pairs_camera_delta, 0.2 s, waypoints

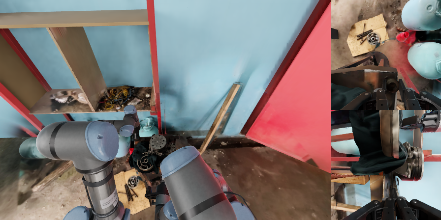R -12 383 880, 2 -58 82, -2 -82 -58, 2. L -216 216 1065, 2 70 71, -7 -71 70, 27. Camera 917, -2 -70 -71

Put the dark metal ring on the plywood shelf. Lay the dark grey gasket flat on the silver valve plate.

R: position x=+0 y=+0 z=-2 grip=-2 | L: position x=+0 y=-4 z=-5 grip=-13
